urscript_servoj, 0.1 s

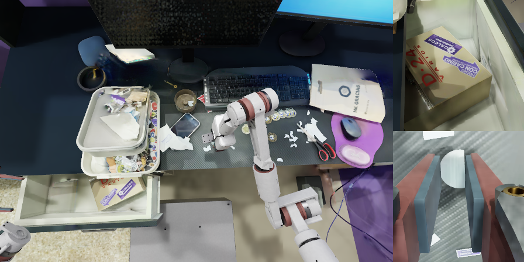R joints 140 -96 -106 -80 11 129 -76, 474 -147 38, 1 0 -100, 99 14 1, 14. L joints -106 -73 50 -96 -93 145 72, 327 449 118, -16 -91 -39, -98 17 -1, 78. Camera 347 -52 704, 25 -4 -97, -4 -100 3
servoj([2.4408, -1.6833, -1.8554, -1.3993, 0.1892, 2.2460, -1.3225]) # right
rq_move(210) # right
servoj([-1.8574, -1.2677, 0.8702, -1.6669, -1.6316, 2.5341, 1.2526]) # left
rq_move(0) # left

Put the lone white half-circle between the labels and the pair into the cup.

servoj([2.4826, -1.7097, -1.8341, -1.3197, 0.1711, 2.1818, -1.1715]) # right
rq_move(214) # right
rq_move(2) # left
